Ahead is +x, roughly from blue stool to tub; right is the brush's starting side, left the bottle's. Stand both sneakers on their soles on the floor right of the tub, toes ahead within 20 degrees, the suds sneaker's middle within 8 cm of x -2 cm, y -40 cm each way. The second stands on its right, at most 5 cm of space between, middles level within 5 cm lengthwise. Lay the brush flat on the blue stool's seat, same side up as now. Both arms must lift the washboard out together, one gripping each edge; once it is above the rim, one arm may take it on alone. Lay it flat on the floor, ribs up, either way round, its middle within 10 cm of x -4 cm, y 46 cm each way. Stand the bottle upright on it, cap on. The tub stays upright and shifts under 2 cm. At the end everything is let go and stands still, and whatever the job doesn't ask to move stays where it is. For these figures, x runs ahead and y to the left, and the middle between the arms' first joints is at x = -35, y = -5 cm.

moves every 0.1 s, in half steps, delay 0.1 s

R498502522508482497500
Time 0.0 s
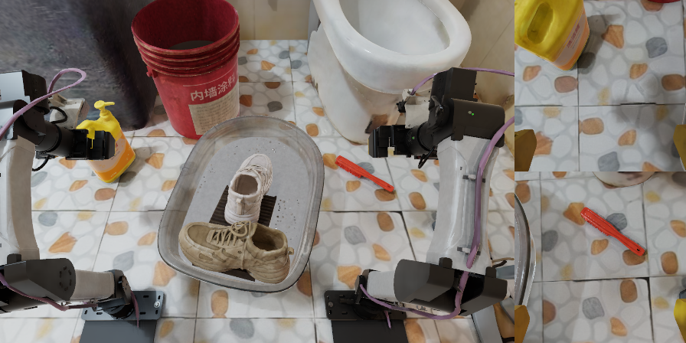C556 R579638362499587549600501499094 L402639364499588548600501500095

R496506545518464496500
R501530570523444494491
R509548588525432493491
R518576601523422494487
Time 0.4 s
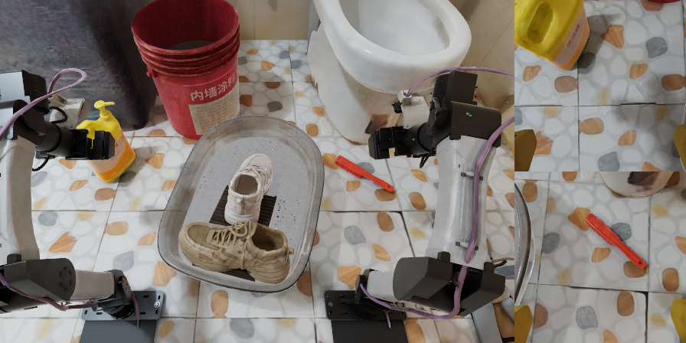C556 R580642367493585552599500514088 L402639364499588548600501500095

R523590608523416494491
R524602604521418494488
R522606600522420496492
R513614589520426498492
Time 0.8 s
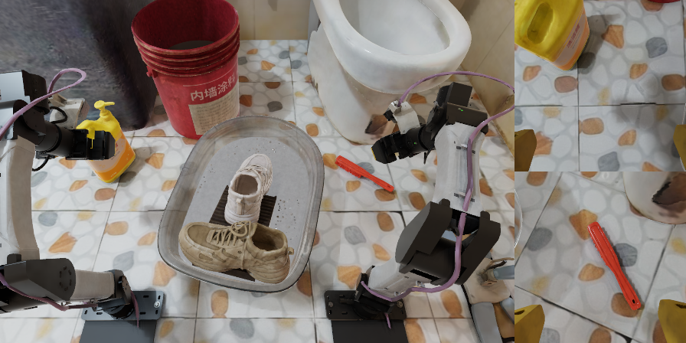C556 R586660382475584549588499547072 L402639364499588548600501500095

R506622580518432500495
R492618559512444503500
R484612544509454505500
R480584522503470508500
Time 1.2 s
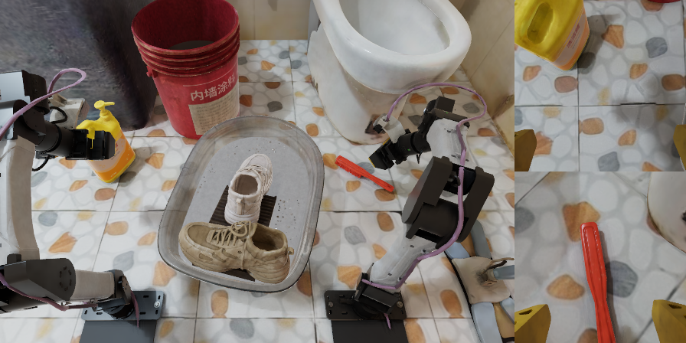C556 R588680392463583542572498569066 L402639364499588548600501500095

R479560508497482510500
R478530500497490508500
R478512498499492508500
R480504498499494508500
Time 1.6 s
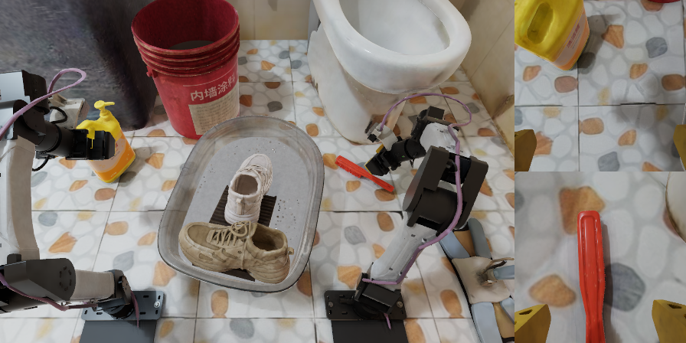C556 R588692395458583537565499576066 L402639364499588548600501500095

R481504496497496508500
R481504496497496508500
R481504496497496508500
R483504496497496508500
R487504495497498506500
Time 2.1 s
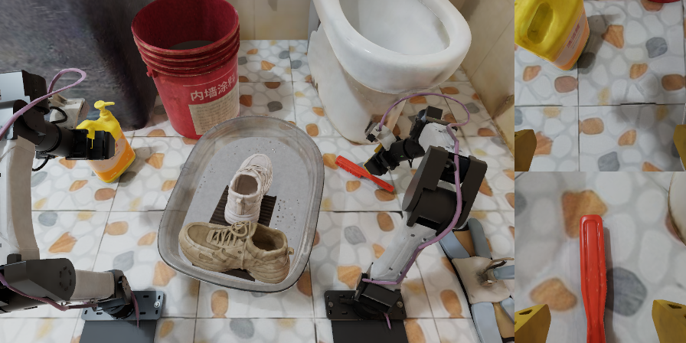C556 R587692395457582537564499577066 L402639364499588548600501500095

R493502495
R498500496
hold
hold
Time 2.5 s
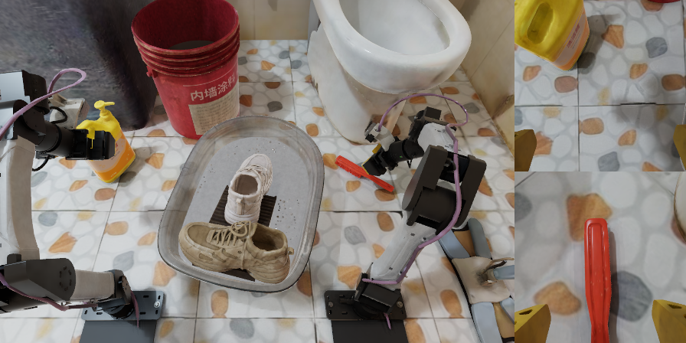C556 R586692395455581536564501577066 L402639364499588548600501500095

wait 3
R503512514504502496500
R505524528507504493500
R493550535505504491500
R486570540505506489500
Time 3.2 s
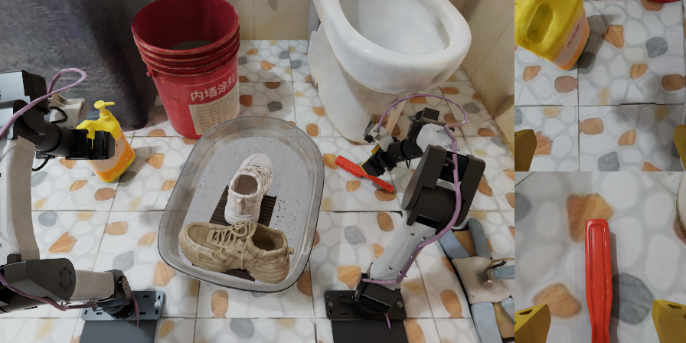C556 R585693395455581536563501577066 L402639364499588548600501500095

R487580529501504492500
R496578520501504492500
R505566510499506494500
R506554497496506496500
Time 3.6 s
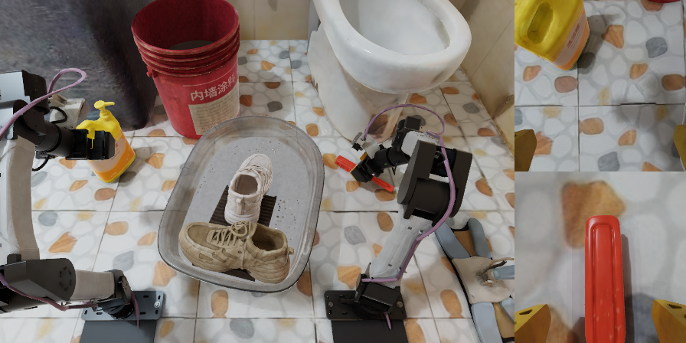C556 R580707397454582534562502578066 L402639364499588548600501500095

R506532499498504496500
R509516505499504494500
R509506509501504494500
R509504507501504494500
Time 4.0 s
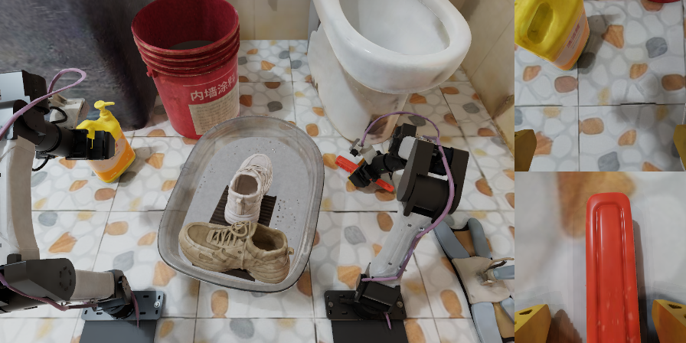C556 R580711396454583533562504578066 L402639364499588548600501500095

R509506505499504494500
R509506505499504494500
R508504503
R504504502
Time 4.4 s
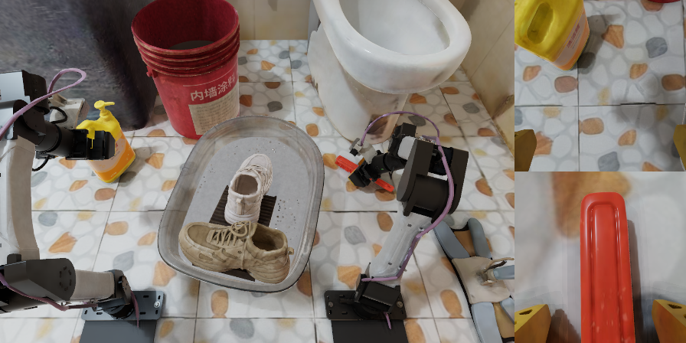C556 R581712397456583534563502578066 L402639364499588548600501500095

R504502502
hold
hold
hold
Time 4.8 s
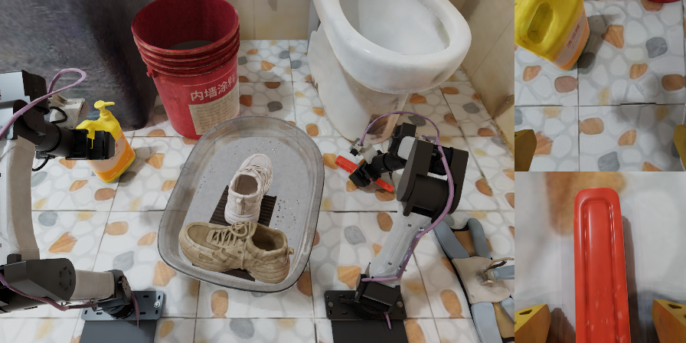C556 R581712397457584534564501577066 L402639364499588548600501500095

R500500500500500502460
R500500500500500502460
R500500500500500502460
R500498500500500502472
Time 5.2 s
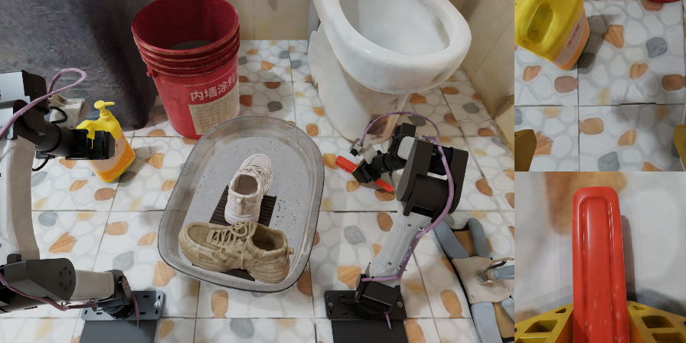C556 R581712397457584534564502577028 L402639364499588548600501500095

R500498500500500502475
R500498500500500502476
R498498500500500502476
hold
R494484484494500505490
R489468467487498507490
R485422451487500509490
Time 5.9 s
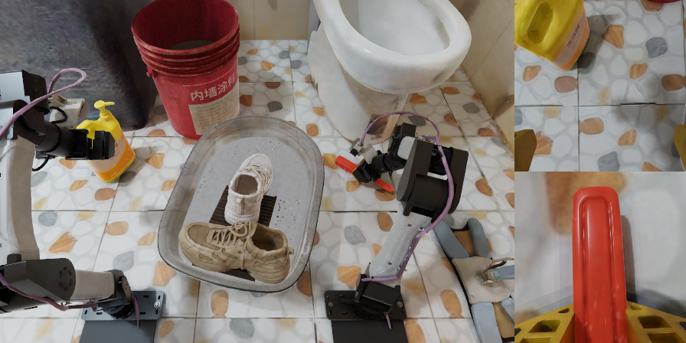C556 R581712397457584533564503577025 L402639364499588548600501500095

R482380441489500511490
R488330441497504510490
R493298446505506510490
R485296445509506507490
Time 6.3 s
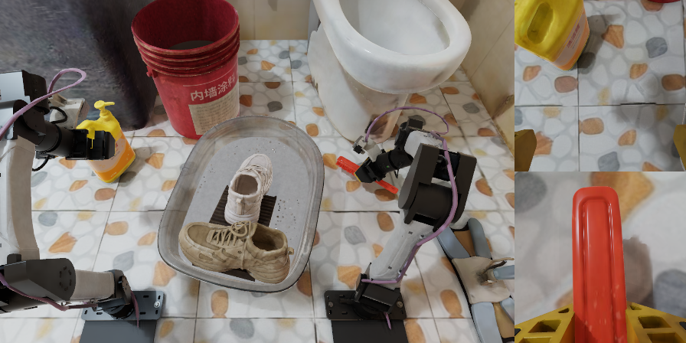C556 R579703389453584526564512576025 L402639364499588548600501500095

R472310438507506507490
R441336430505504506490
R418354426504502504490
R392376422502498502490
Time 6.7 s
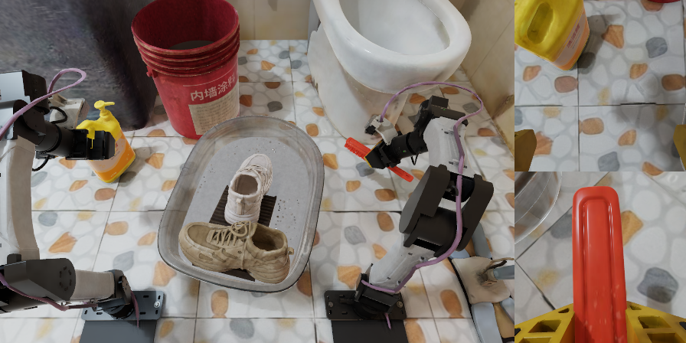C556 R578674384453582533567508574025 L402639364499588548600501500095

R376390424502496500490
R376402424502498498490
R380410422502500496490
R384410423501502494490
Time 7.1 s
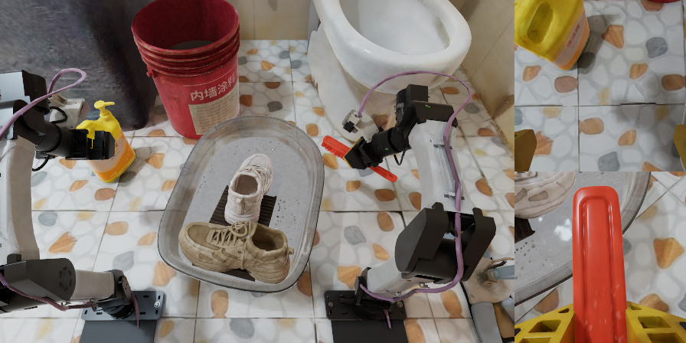C556 R555656371450581530561509579025 L402639364499588548600501500095

R388408427503504494490
R390410425505500493490
R393414418508498495490
R398422408510492495490
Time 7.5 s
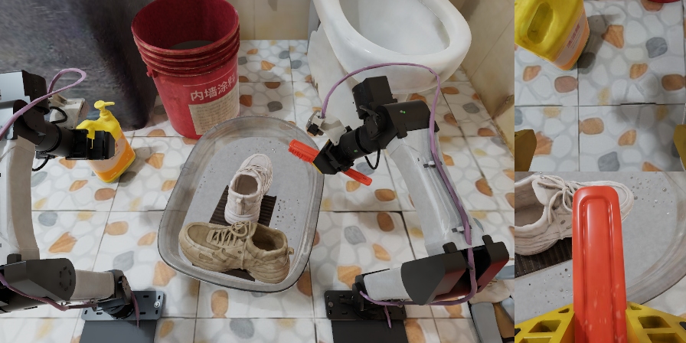C556 R535646360449582525555508583025 L402639364499588548600501500095

R404424401512488497490
R411430390512480501490
R414434384514474503490
R423444375515468505490
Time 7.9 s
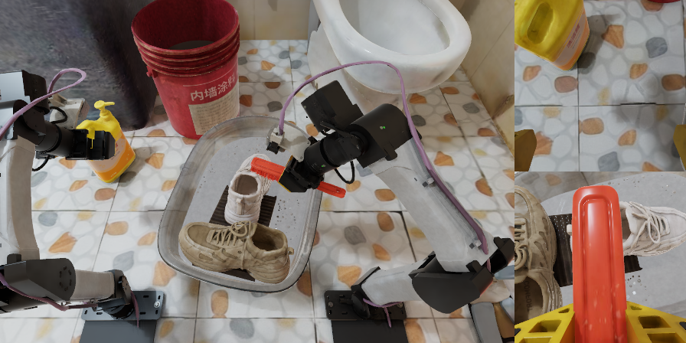C556 R512635340447583516538506592025 L402639364499588548600501500095

R427450371513464509490
R434460366511462509490
R438466363511458511490
R440470359511456513490
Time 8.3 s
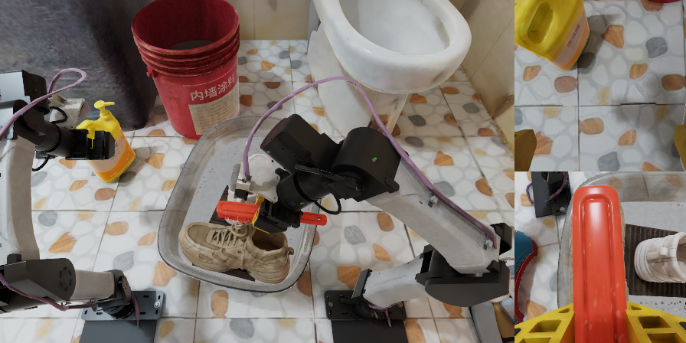C556 R498631314444583502509505599025 L402639364499588548600501500095

R438474363509458513490
R436472364508460515490
R434470362506462518490
R438470357504466518490
